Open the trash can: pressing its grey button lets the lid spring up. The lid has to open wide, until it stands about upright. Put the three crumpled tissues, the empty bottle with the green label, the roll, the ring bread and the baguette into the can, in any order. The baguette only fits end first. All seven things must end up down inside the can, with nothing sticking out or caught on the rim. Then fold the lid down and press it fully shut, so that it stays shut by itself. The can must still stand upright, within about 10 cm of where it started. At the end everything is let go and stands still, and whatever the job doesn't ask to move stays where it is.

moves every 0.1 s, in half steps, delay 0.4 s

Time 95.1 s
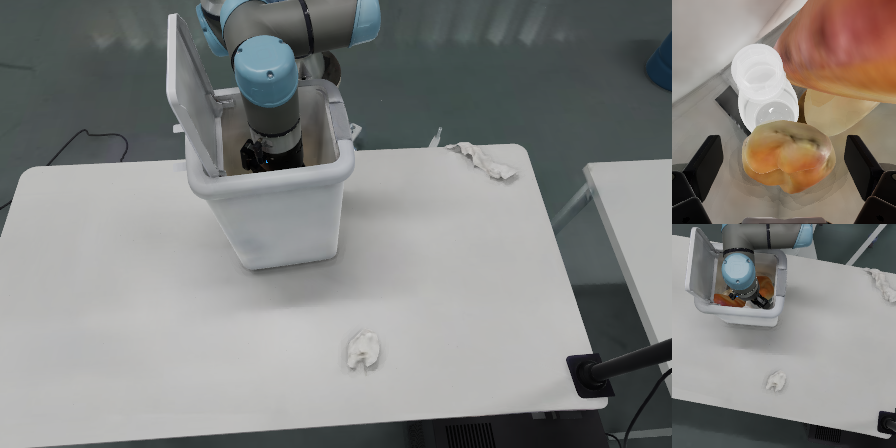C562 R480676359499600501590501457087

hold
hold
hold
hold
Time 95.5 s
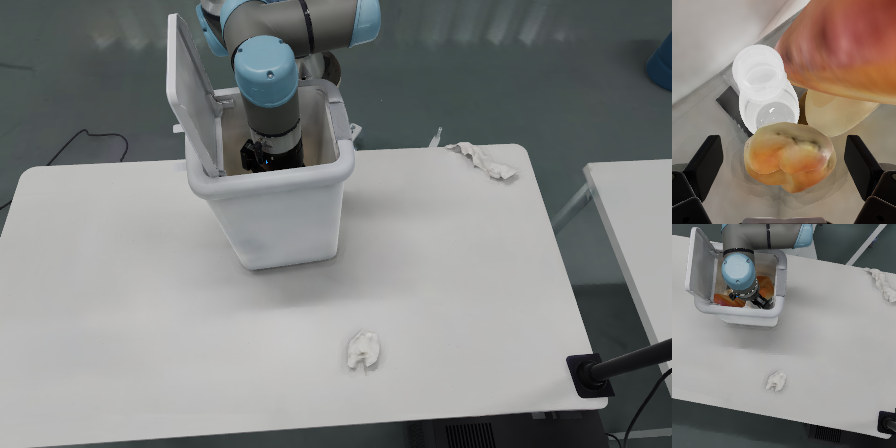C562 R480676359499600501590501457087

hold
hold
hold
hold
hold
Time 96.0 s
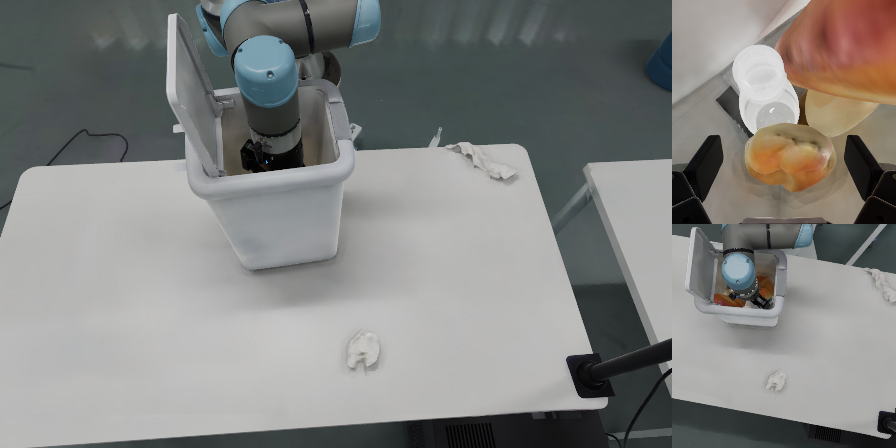C562 R480676359499600501590501457087

hold
hold
hold
hold
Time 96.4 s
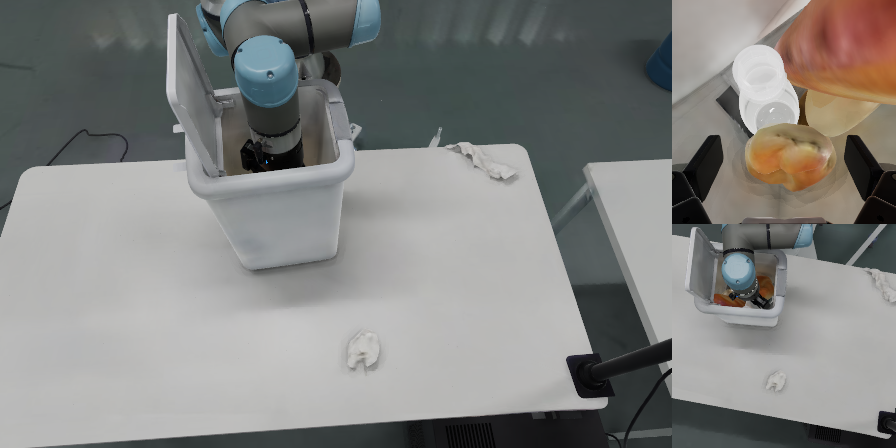C562 R480676359499600501590501457087

hold
R500480500
R500460500
R500420500
R500394500
R500368500
R500364500
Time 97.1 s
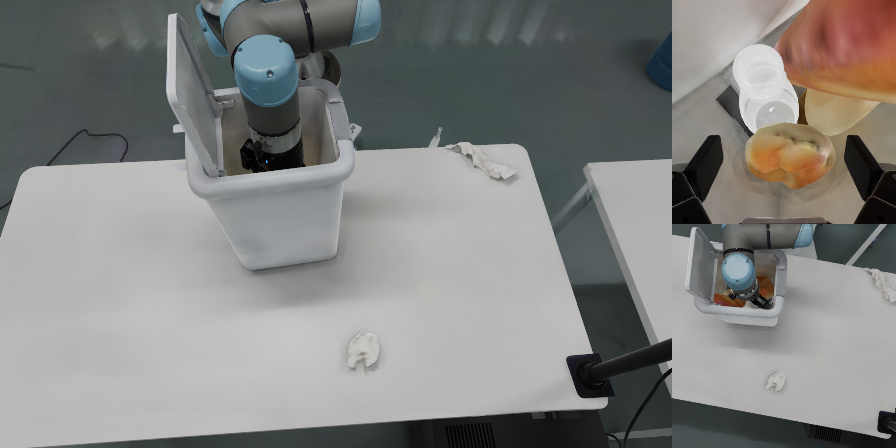C562 R480675359499600501590501457087

R500360500
R500360500
R507370487
R515382475498498499500
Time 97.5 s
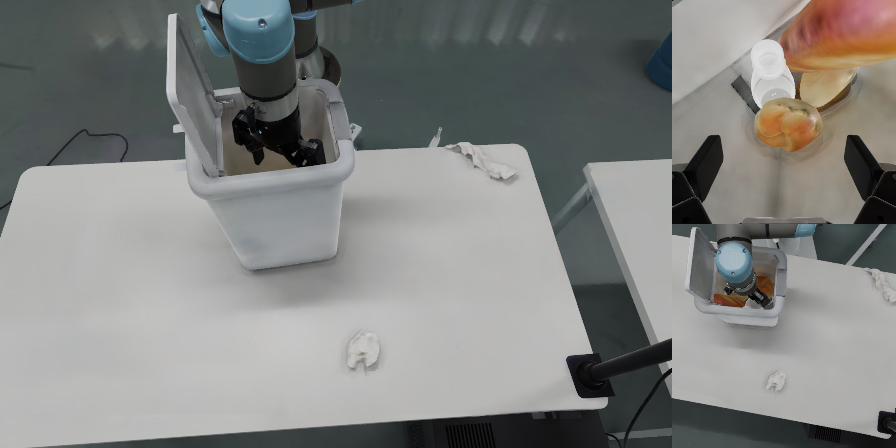C562 R481655359499600501590501457087

R536416439500494500500
R551442416500490500500
R569482386500488500500
R575502377500488500500
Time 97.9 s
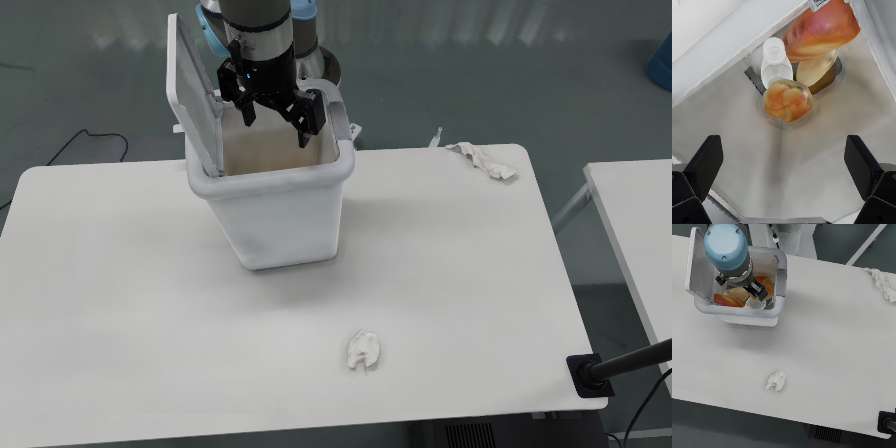C562 R481631357499600501590501457087

R576536373500486500500
R573552376500484500500
R566582389500482500500
R562596396500480500500
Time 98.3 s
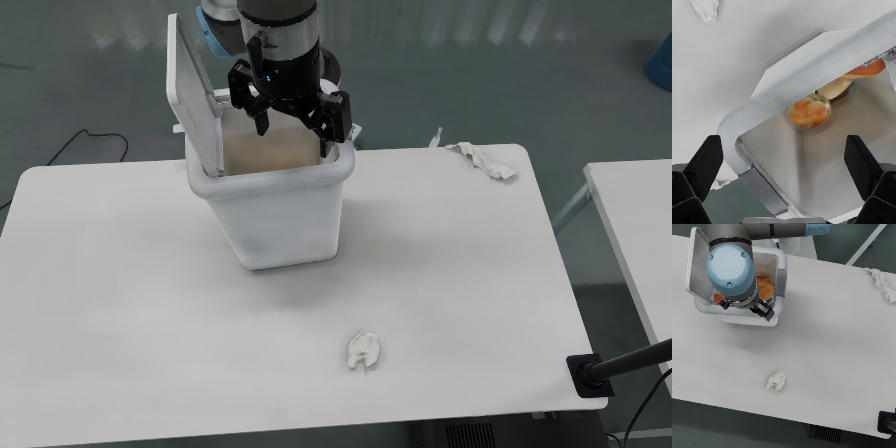C562 R491621341499600500592501462087

R551618414500480500500
R547626423500482500500
R536638439500484500500
R532644448500482500500
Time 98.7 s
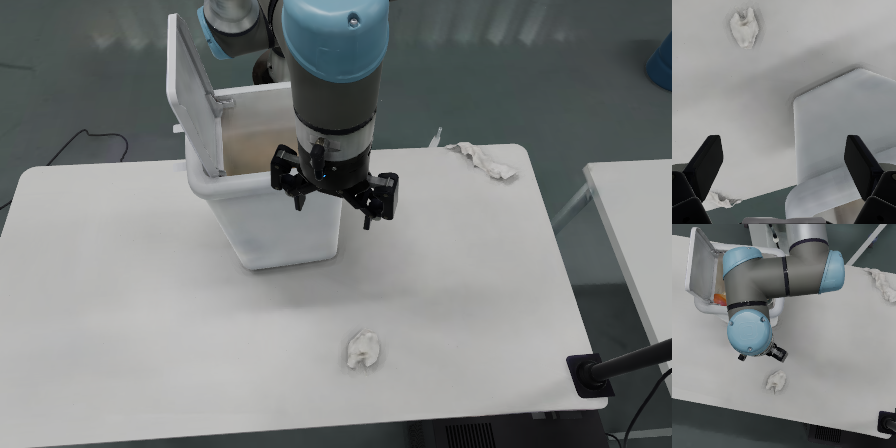C562 R504632319499600500596501472087

R525648459500482500500
R524650463500482500500
R518654470500486500500
R517654473500488500500
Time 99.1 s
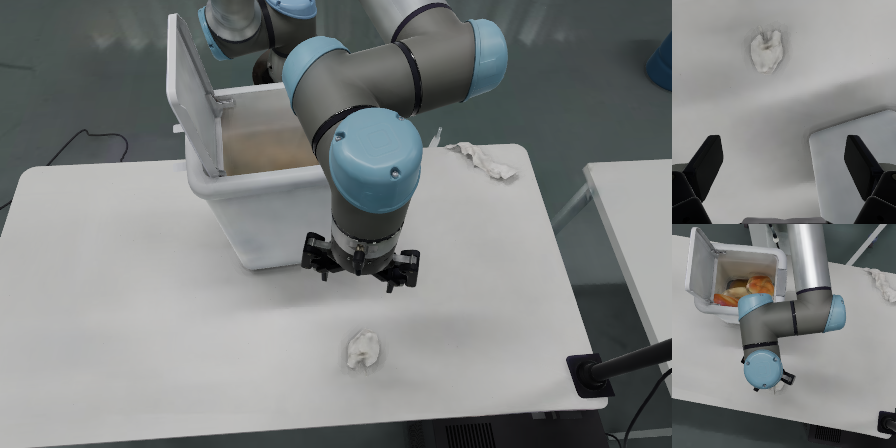C562 R512655306499600500598501483087

R511642482502492501500
R509628490502494501500
R503592497
R502564501
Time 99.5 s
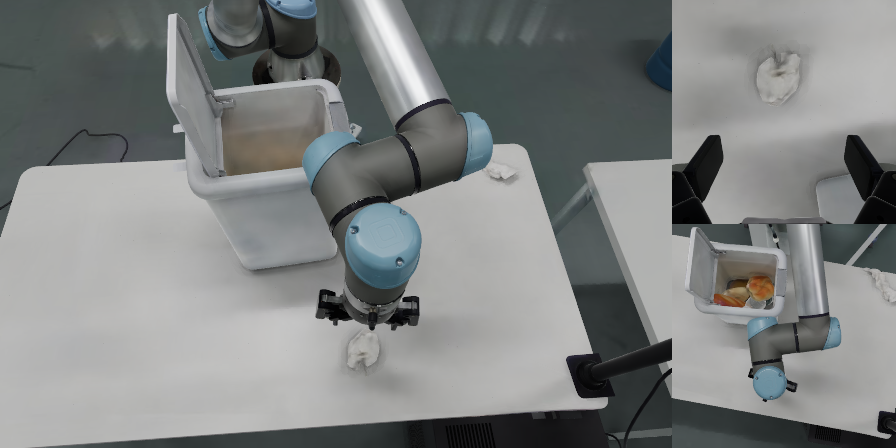C562 R515683299500600500600500493087

R502528501
R501514502
hold
hold
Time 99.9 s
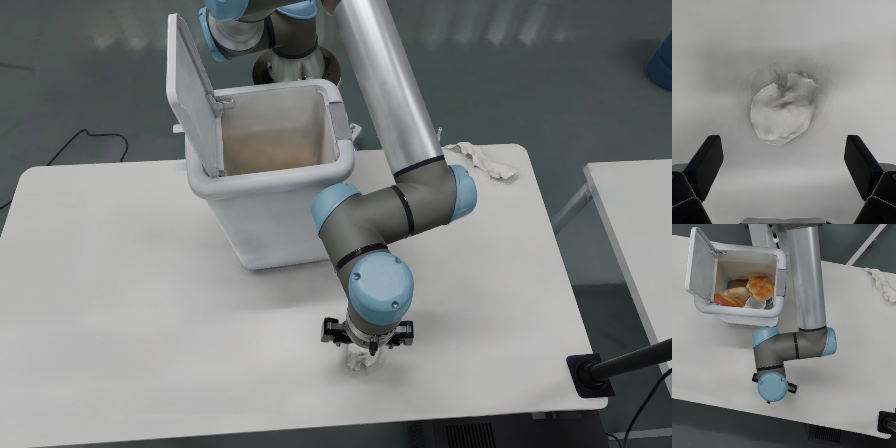C562 R517703297499600500600501496087

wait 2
R502516501
R502534501
R502544501
R501540502
R501532502
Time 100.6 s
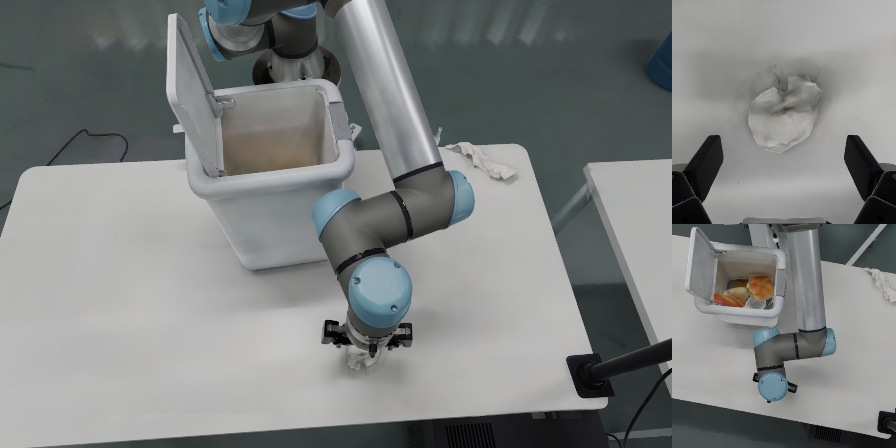C562 R517706297499600500600501496087

R501530502
R500518500500500500460
R500508500500500500460
R500500500500500500460
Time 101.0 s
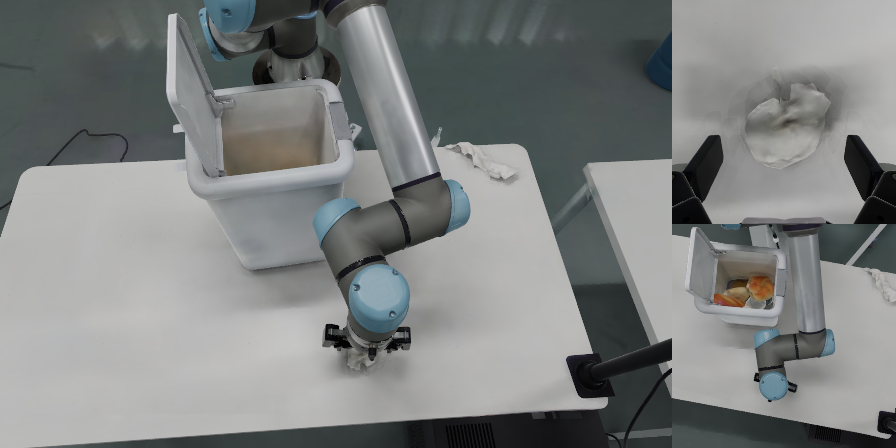C562 R517713297499600500600501496087

R500498500500500500460
R500498500500500500460
R500498500500500500460
R500498500500500500460
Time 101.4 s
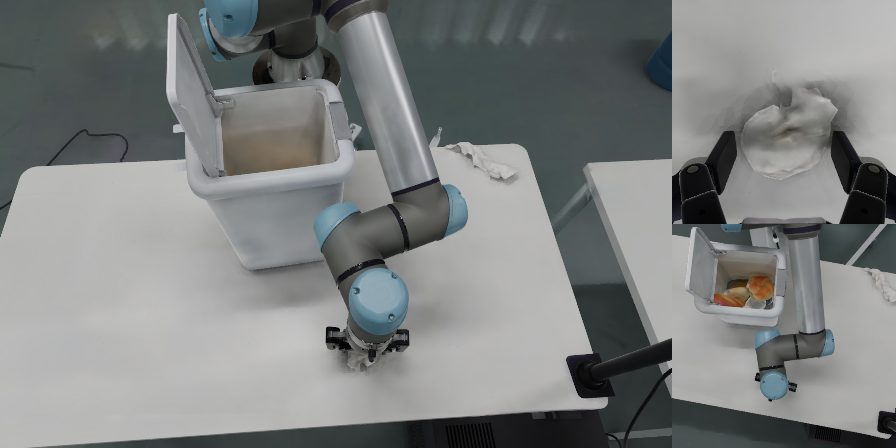C562 R517716297499600500600501496063

R500500500500500500460
R500480500
R500460500
R499418502
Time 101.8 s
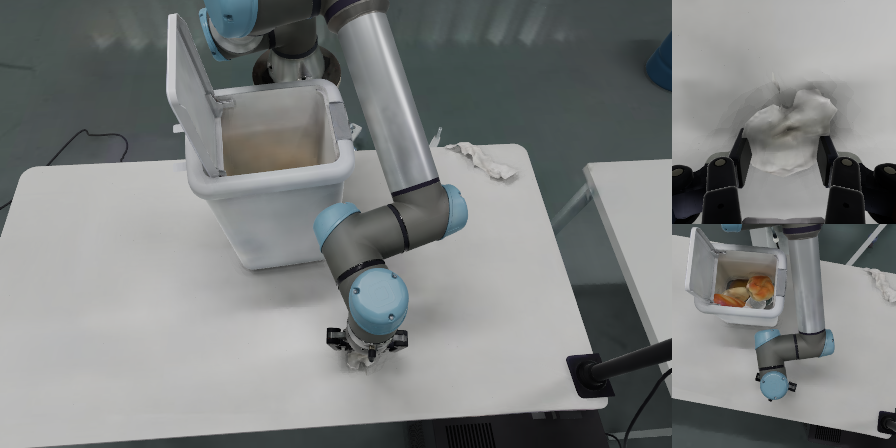C562 R517716297499600500600501496049

R498392501498502499490
R490364514498510499490
R483356525500516500490
R476348537500520500490
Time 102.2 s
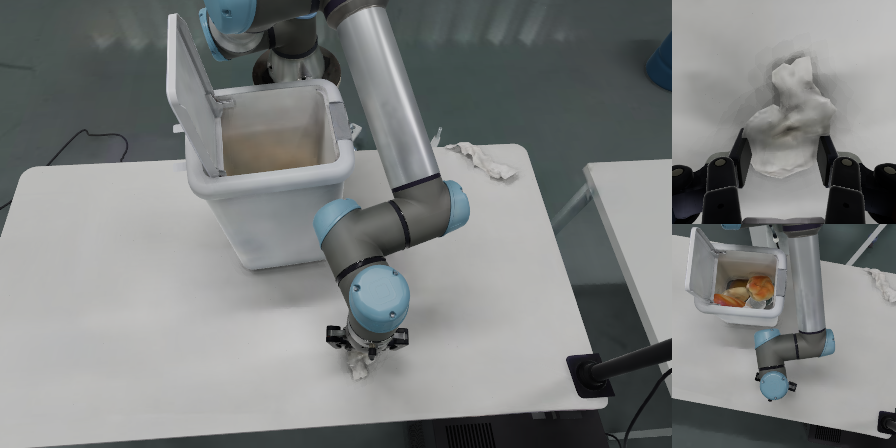C562 R517711297499600501600501496049

R473350539500522500490
R472352544498524499490
R470354544498526499490
R467354547498524499490
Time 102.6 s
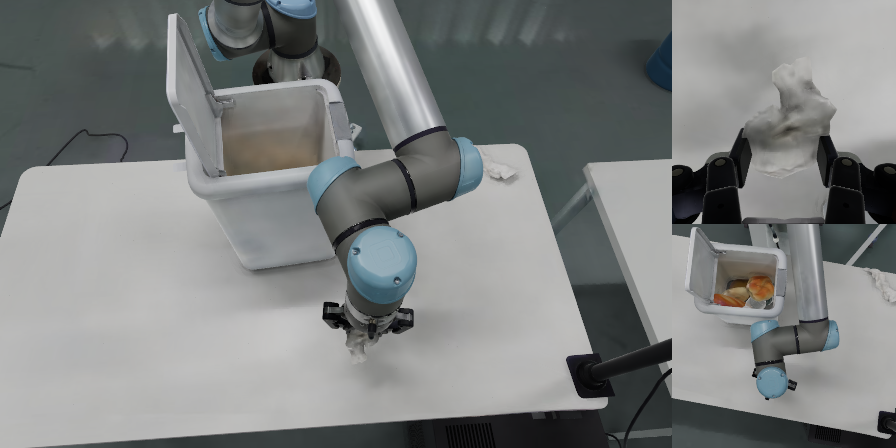C562 R515688301499600501599501490049

R467356549500524500490
R462360558500524500490
R459364564500524500490
R451372576498524499490
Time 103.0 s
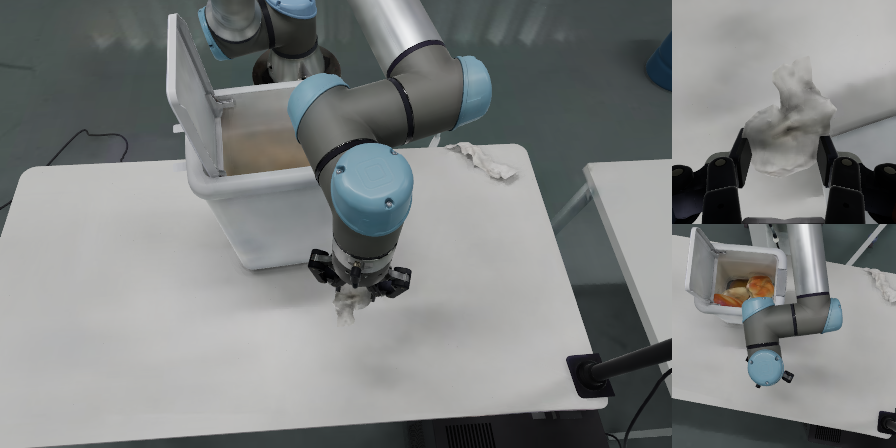C562 R511662309499600500597501475049

R448378582498524499490
R440396596500522500490
R434410605500520500490
R428436618500518500490
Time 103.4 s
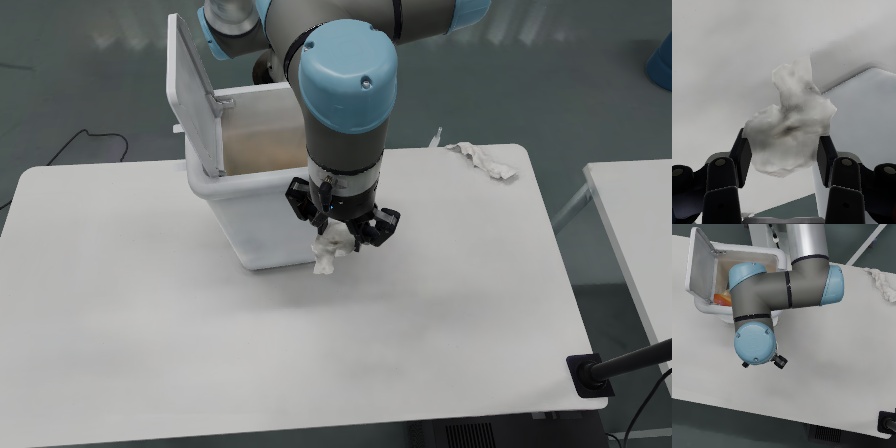C562 R504637320499600501592501461048

R425454623500516500490
R432490612500512500490
R439514600500510500490
R458560566500506500490
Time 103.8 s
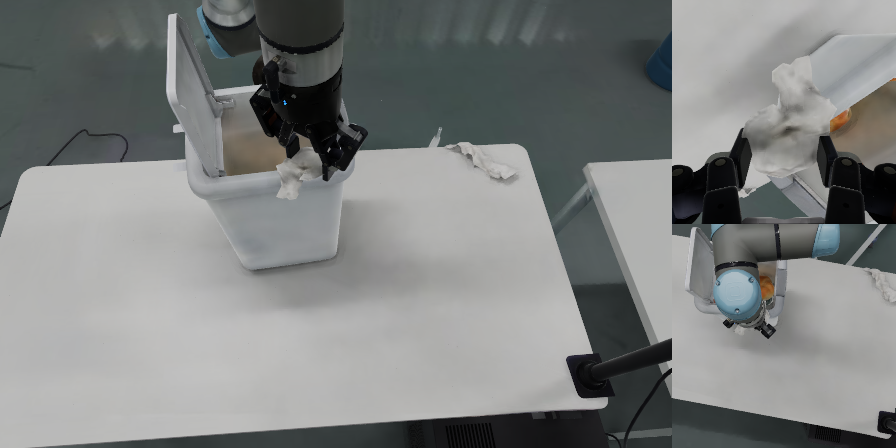C562 R493618338499600501586501449048

R473584541
R490616514
R494628507
R498638501
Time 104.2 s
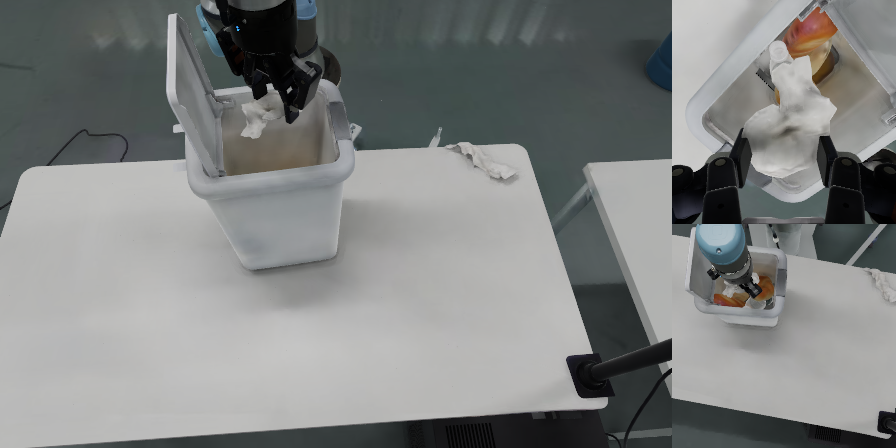C562 R481617357499600501582501443048

R498636501
R498622499
R498610499
R498578499
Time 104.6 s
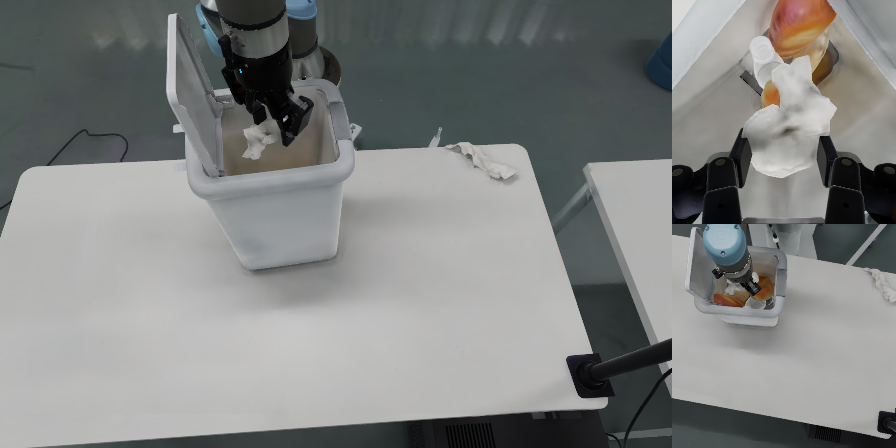C562 R479638361499600501582501442048

R498556499
R500538500
R500536500
R499532502
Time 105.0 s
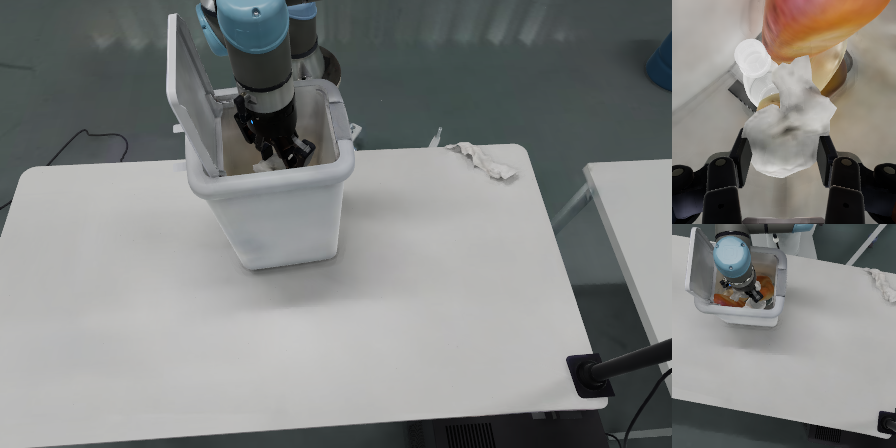C562 R479659361499600501582501442048

R498528499
R498518499500502500522
R500508500500502500522
R500500500500502500522
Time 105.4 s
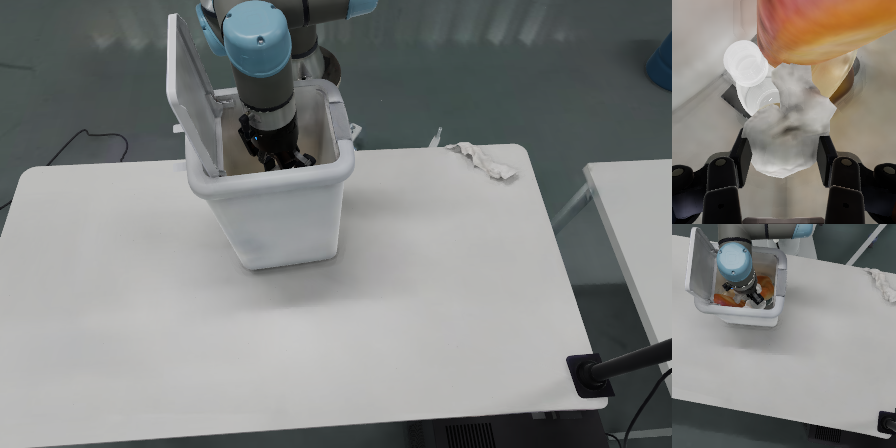C562 R479667361499600501582501442048

R500500500500500500517
hold
hold
hold
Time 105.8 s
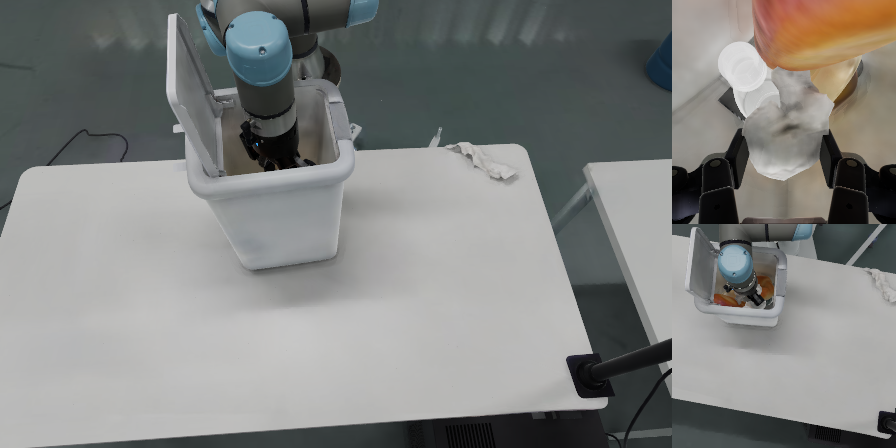C562 R479670361499600501581501442066

hold
hold
R500480500
R500460500
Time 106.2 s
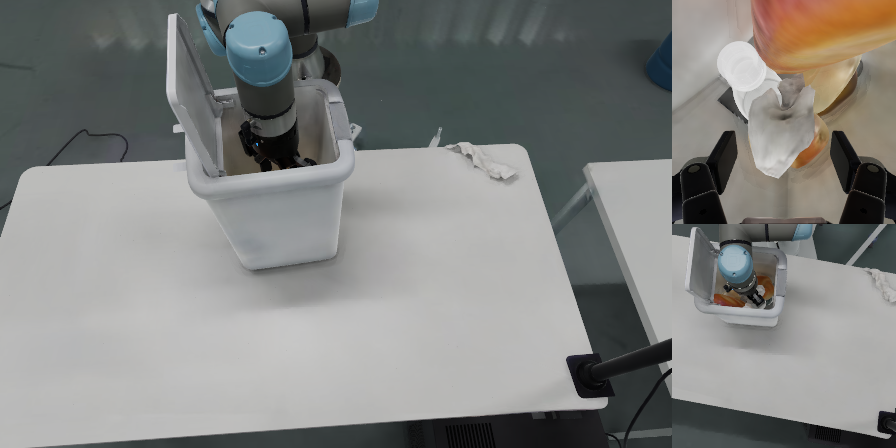C562 R479670361499600501581501442070

R500416500
R500390500
R498364499
R498360499
R505360503498498499500
R511364507498496501500
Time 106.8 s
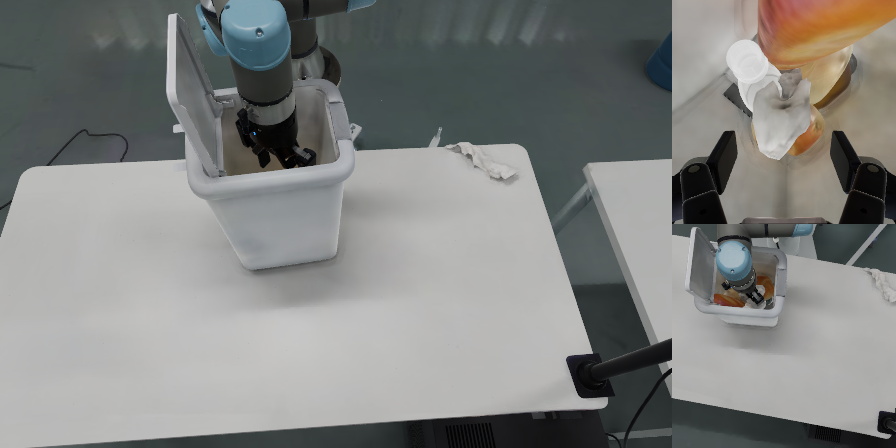C562 R479660361499600501581501442070

R540392523493488504500
R564416533490482506500
R602458553485470509500
R622480563483464510500
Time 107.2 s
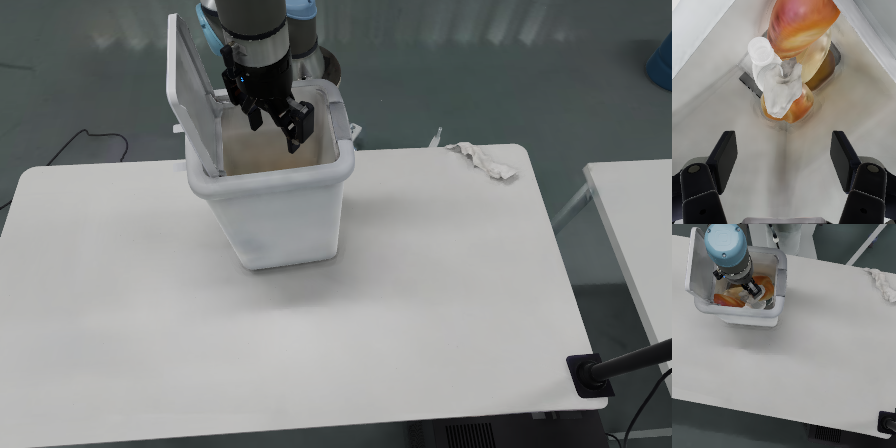C562 R480635361499600500582501442070

R638508573477458510500
R636518572475456508500
R634536572474454506500
R633546569474452506500
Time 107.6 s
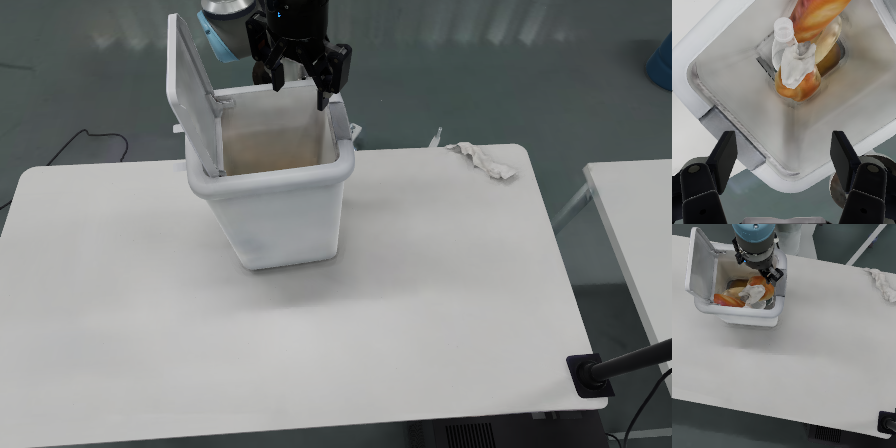C562 R493621368496600493589501454070

R629562567474452504500
R626570566472452503500
R618582562473454499500
R614590561472452497500
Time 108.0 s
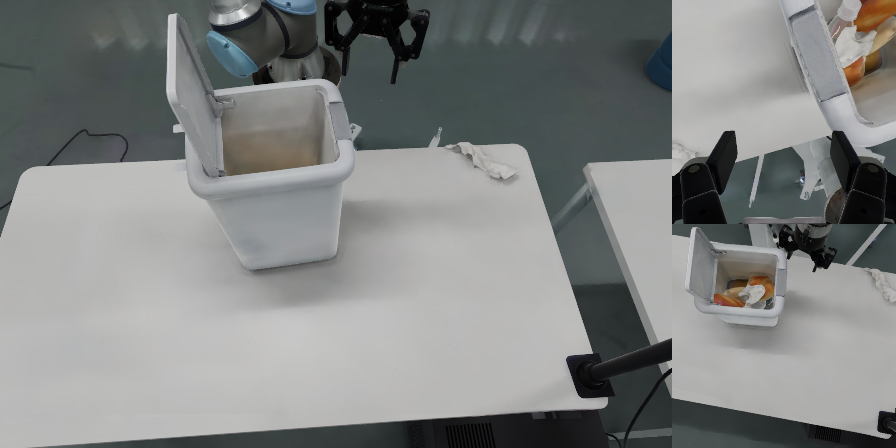C562 R518625381495597476598500481070

R608600555474452495500
R606606554473452493500
R600612551475454492500
R596618552476454490500
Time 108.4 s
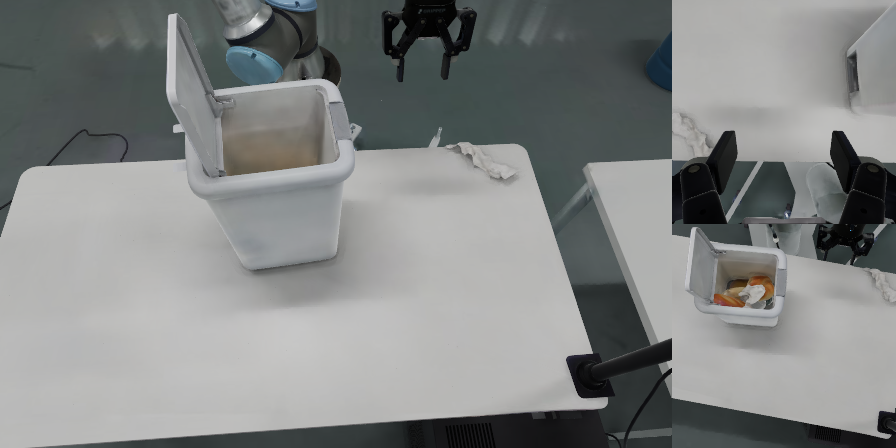C562 R541639392504591459599500511070

R592620551476454490500
R592620551476454488500
R587624547479458486500
R582630544483460487500
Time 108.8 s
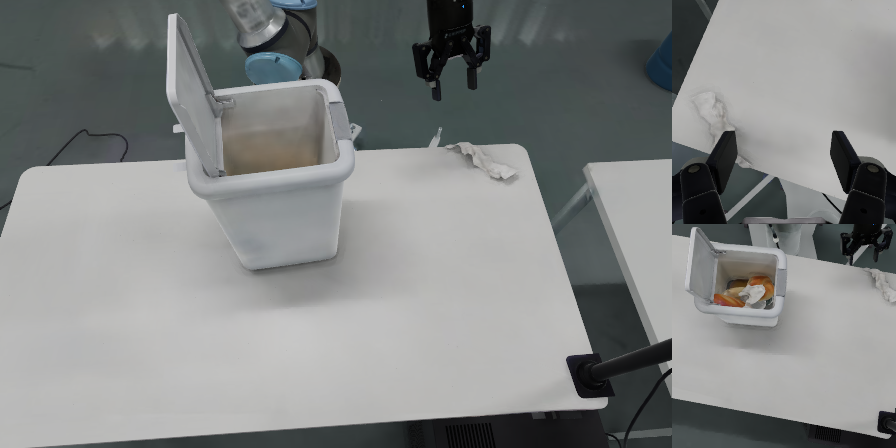C562 R561658402523583449591499540070

R558628532488472491500
R538624520493482494500
R514592508497492497500
R505568505
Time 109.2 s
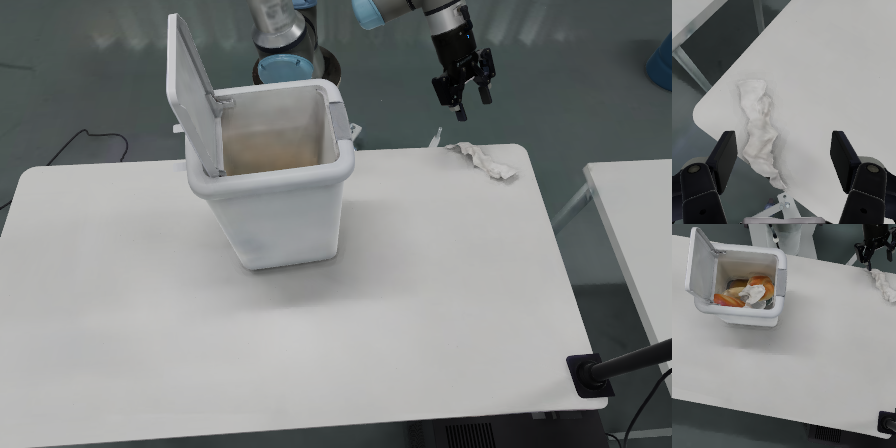C562 R578680411545572447577499564070

R498528501
R498514501
hold
hold
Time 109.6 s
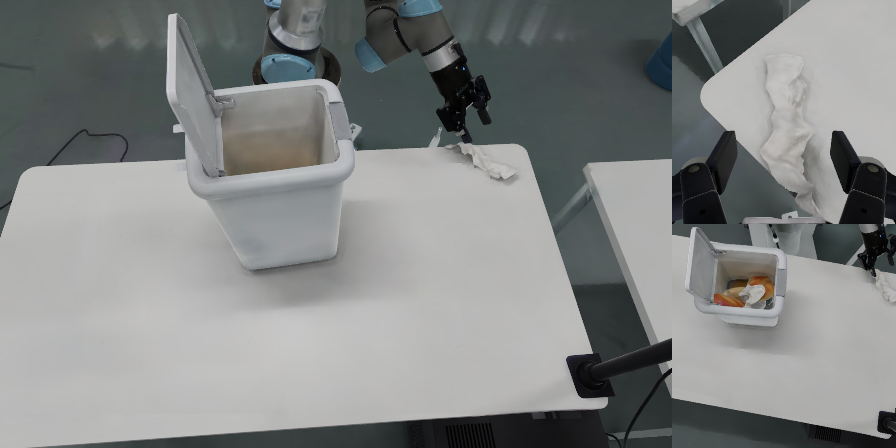C562 R585700415553568450569500573070

hold
R498516499
R500530500
R500540500
R500538500
R500534500
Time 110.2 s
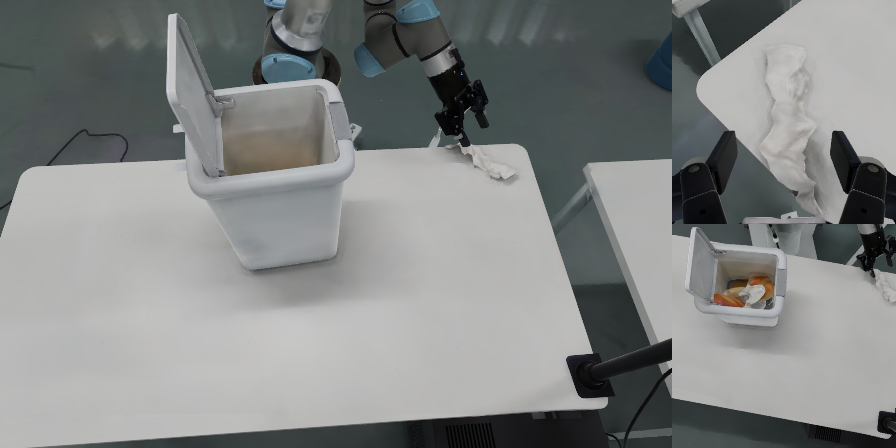C562 R585702415554568450568500573070

R502530501
R502526501
R502524501
R500514500500500500460
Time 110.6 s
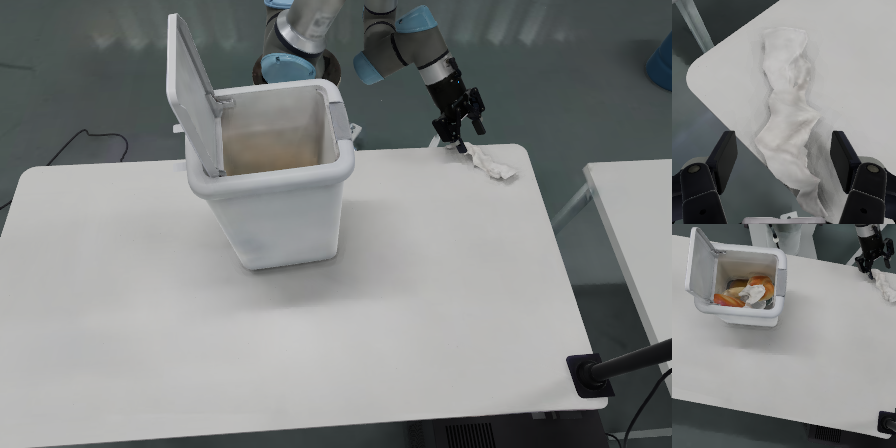C562 R584709415553568450568500573070

R500504500500500500460
R500498500500500500460
R500498500500500500460
R500498500500500500463
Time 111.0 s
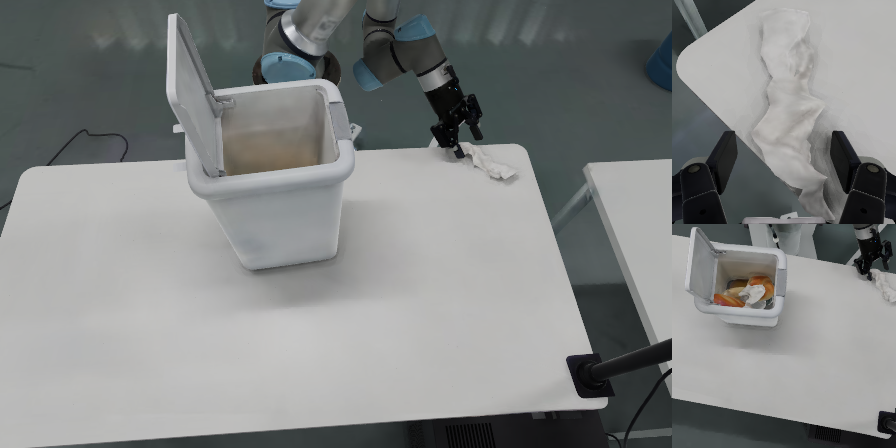C562 R584714415553568450569500573070

R500498500500500500469
R500500500500500500469
R500500500500500500469
hold
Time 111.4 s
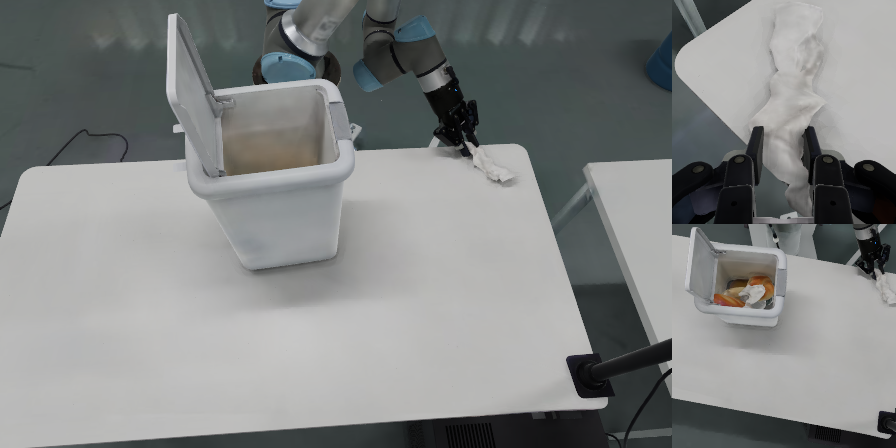C562 R584714415553568450569500573031

R500480500
R500460500
R495416497502498501490
R489390493503494503490
R464366478506482508490
R442368468509470513490
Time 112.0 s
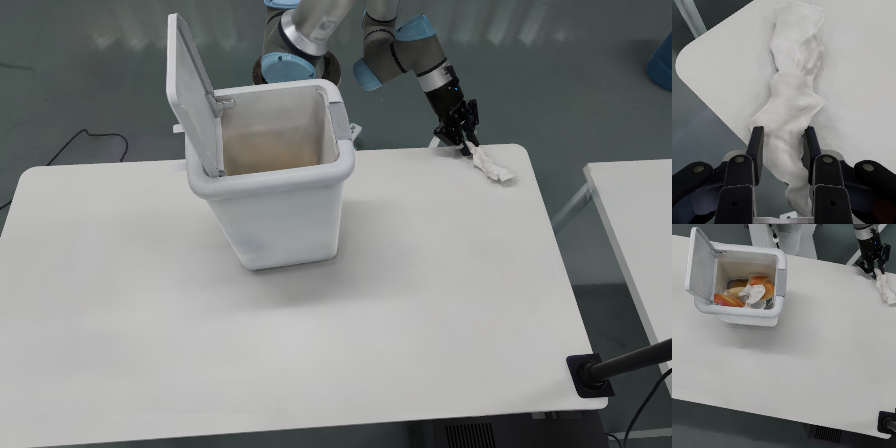C562 R584712415553568450569500573031

R420370457512460516490
R414374455514456518490
R411376452513454522490
R411376452510454523490
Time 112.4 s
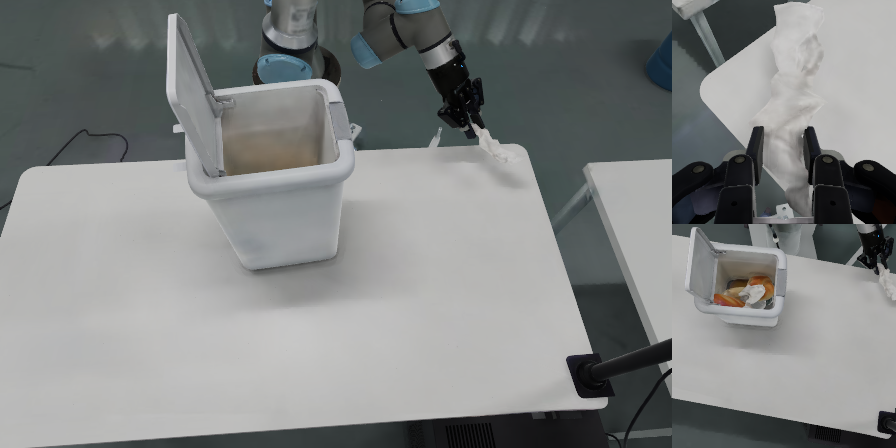C562 R580693413554572455563501577031

R411376452509456523490
R409376452507456522490
R409376454504456524490
R409376452502454523490
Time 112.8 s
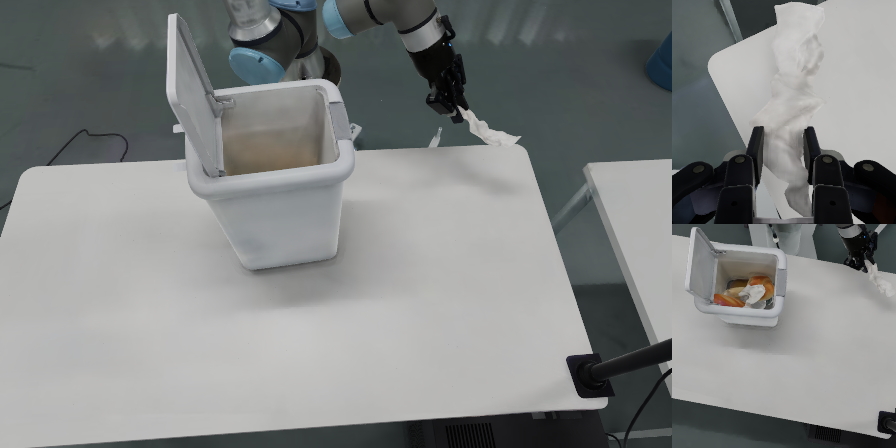C562 R565670405553582477539500592030

R409376452500454523490
R410378450500454525490
R407380451497456526490
R408380449495456526490
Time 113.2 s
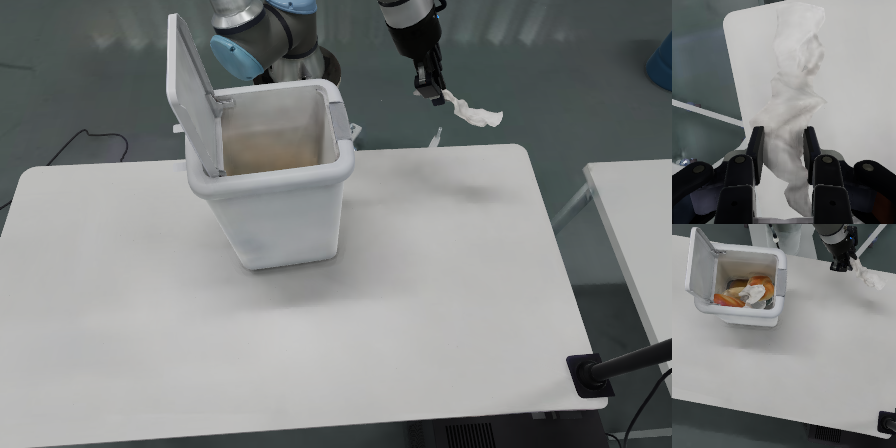C562 R548648396544590495512500599030

R404384448494454523490
R402386446492454523490
R397392442490454524490
R393394441488454524490
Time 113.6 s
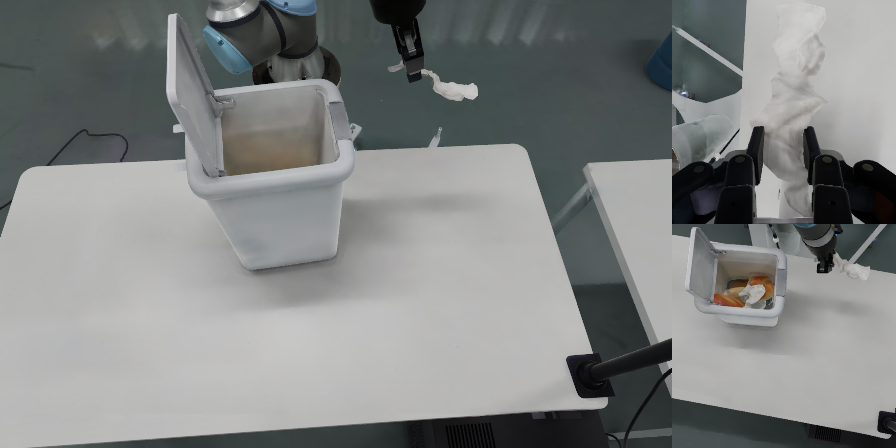C562 R531626388529596505483500599030

R386406437486450523490
R381414434484450523490
R376446429482452522490
R374470428482456520490
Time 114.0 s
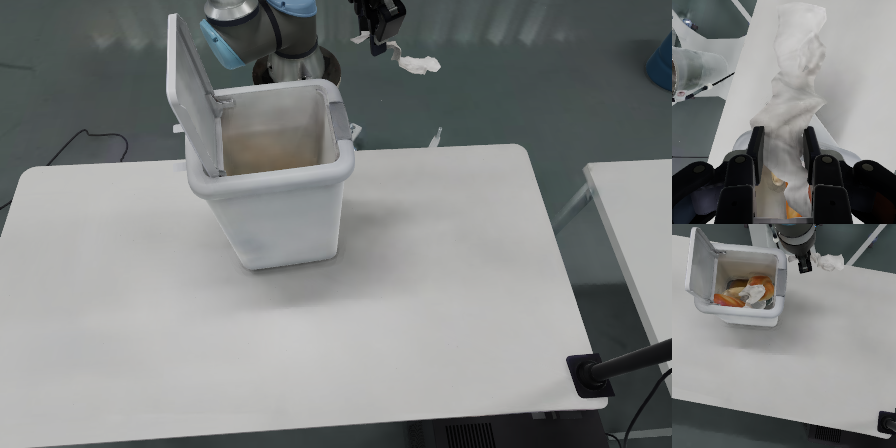C562 R511603377510599505452500587030

R393520441486464515490
R415548453487472509490
R453596475493484504490
R472618487495490503490
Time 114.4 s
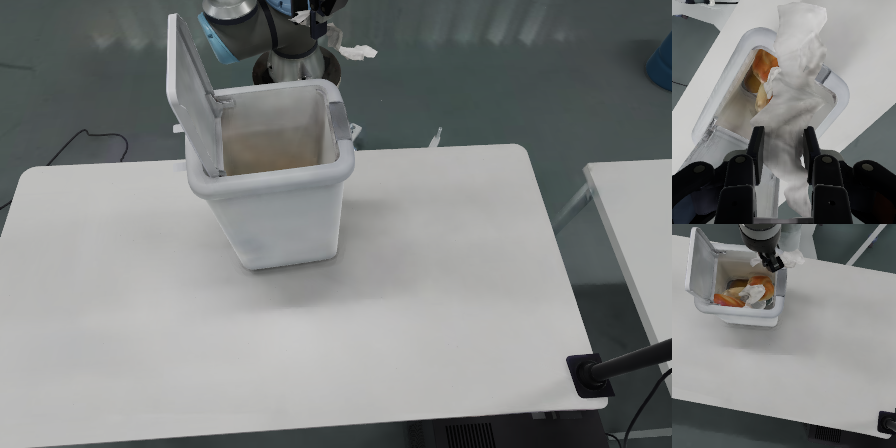C562 R491591366497600497430501571030

R493638496
R494640498
R498640499
R498640501
